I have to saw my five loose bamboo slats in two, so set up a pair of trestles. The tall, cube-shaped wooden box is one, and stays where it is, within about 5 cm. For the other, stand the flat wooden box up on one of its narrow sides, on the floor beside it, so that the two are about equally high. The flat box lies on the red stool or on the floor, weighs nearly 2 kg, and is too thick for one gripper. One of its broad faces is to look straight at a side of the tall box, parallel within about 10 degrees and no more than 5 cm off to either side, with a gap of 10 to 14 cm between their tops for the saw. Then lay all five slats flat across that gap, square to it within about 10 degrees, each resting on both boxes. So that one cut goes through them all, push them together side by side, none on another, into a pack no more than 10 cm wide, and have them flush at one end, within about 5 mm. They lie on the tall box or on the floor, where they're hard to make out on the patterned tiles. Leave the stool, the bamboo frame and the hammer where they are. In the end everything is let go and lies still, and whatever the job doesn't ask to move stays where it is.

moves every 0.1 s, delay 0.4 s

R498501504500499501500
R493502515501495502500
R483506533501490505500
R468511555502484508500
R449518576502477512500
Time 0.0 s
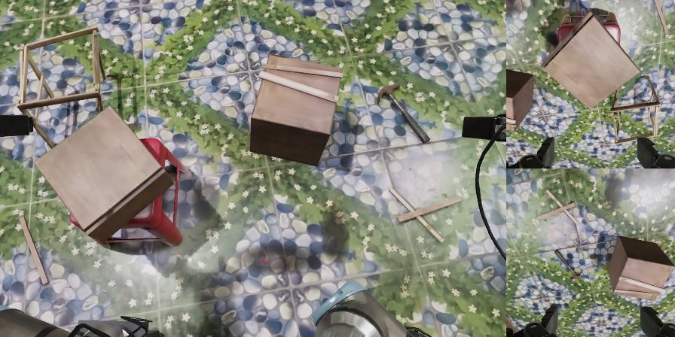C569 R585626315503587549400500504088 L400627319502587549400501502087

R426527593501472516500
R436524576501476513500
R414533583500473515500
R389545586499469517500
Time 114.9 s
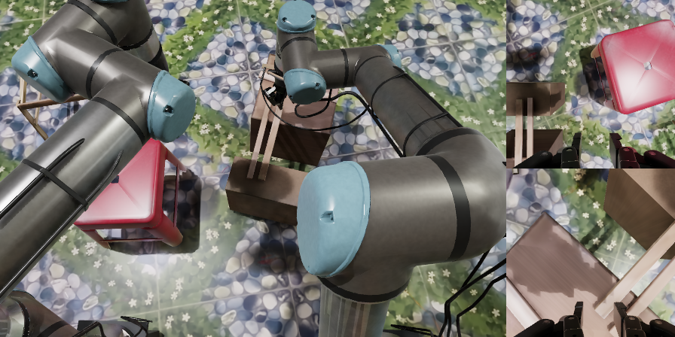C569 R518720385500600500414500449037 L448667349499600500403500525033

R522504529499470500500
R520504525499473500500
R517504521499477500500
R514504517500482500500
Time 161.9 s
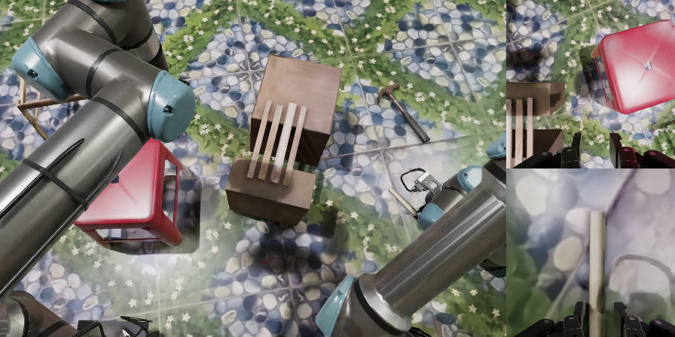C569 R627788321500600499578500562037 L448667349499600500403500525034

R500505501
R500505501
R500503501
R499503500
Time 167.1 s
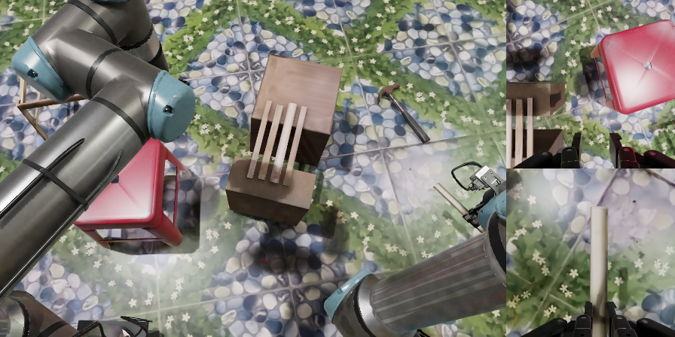C569 R640742308500600499578501562017 L448667349499600500403500525034

R502497501
R501498501
hold
hold
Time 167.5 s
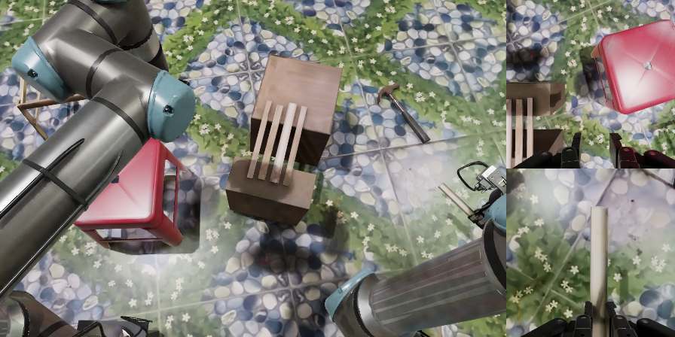C569 R641739307500600499578501562017 L448667349499600500403500525034

hold
hold
hold
R497501503500498500490
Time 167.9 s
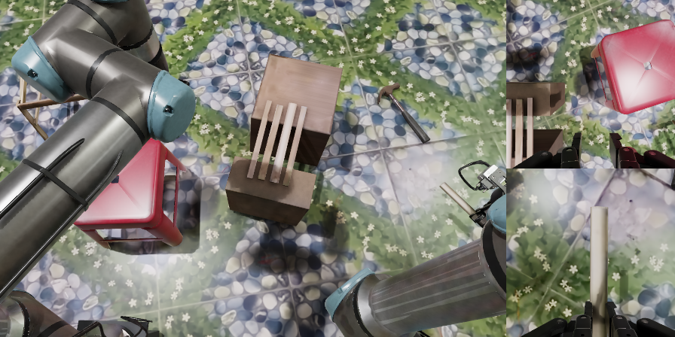C569 R641738307500600500578500562017 L448667349499600500403500525034

R491500511500493500490
R481498523500483500490
R468495537500472500490
R452493551500461501490
R435491563500450501490
R418489572500441501490
R401487577500433500490
R419489559500446500490
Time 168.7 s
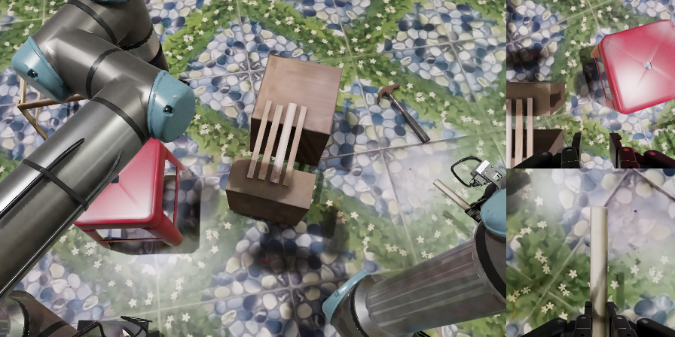C569 R637738312500600500570500571017 L448667349499600500403500525034

R407488558500442500490
R395487555500438500490
R377485555500431500490
R399488542500444500490
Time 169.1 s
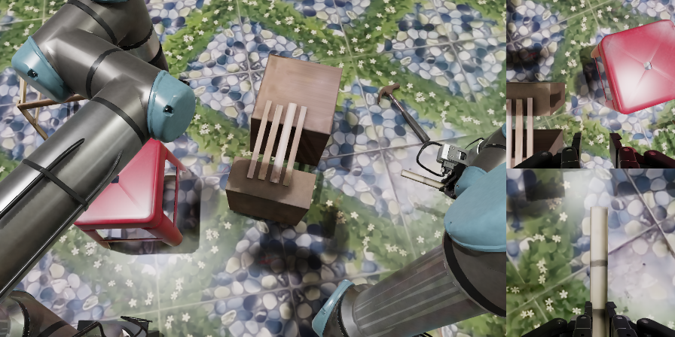C569 R620735329500600500531500595017 L448667349499600500403500525034

R389487537499441500490
R383486530499440500490
R373485524499436500490
R399488516499450500490
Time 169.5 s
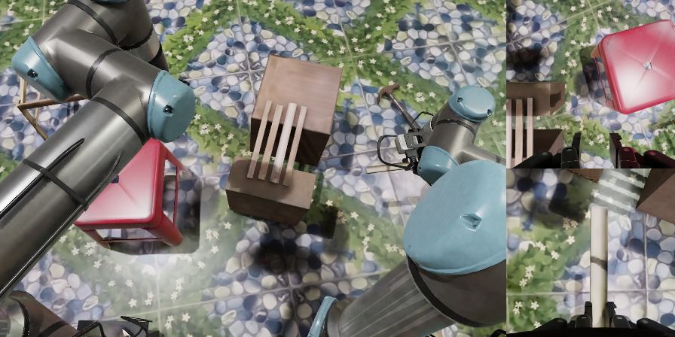C569 R596732343500600500481500598017 L448667349499600500403500525034

R399489510500450500490
R403489504500453500490
R406490501500455500490
R416491498500460500490
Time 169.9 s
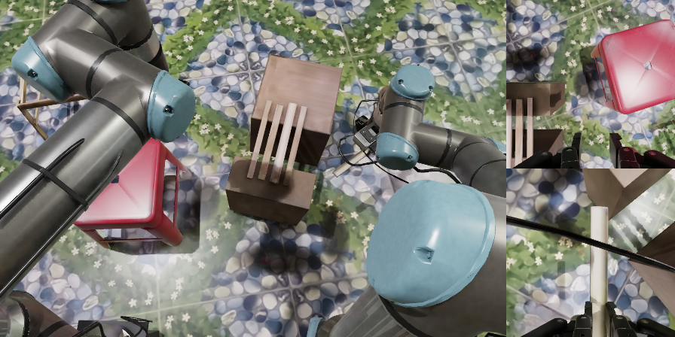C569 R568728351500600500436500577017 L448667349499600500403500525034

R435493497499470500490
R458496497499480500490
R476498497499488500490
R488499498500494500490
